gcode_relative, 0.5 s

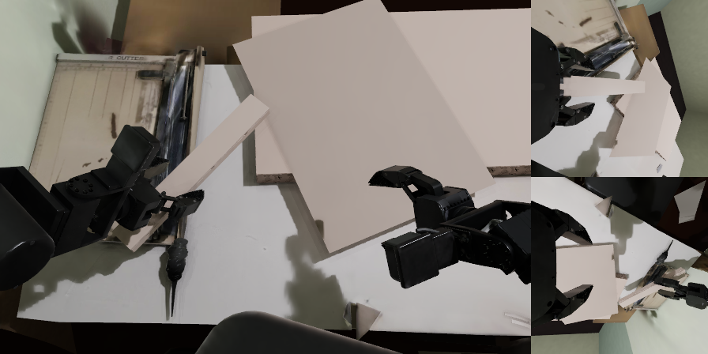R 348 -129 169, 33 44 -84, 83 28 47, 65. L 406 191 109, 50 -40 -76, -62 -78 0, 45. Camera 145 35 838, 35 2 -94, 5 -100 0

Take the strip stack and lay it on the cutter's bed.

T1 G91 G1 X-11.1 Y-16.6 Z-8.9 A1.4 B-11.6 C-1.1 S65.7
T2 G91 G1 X22.8 Y69.3 Z-5.8 A0.0 B0.0 C12.1 S30.3
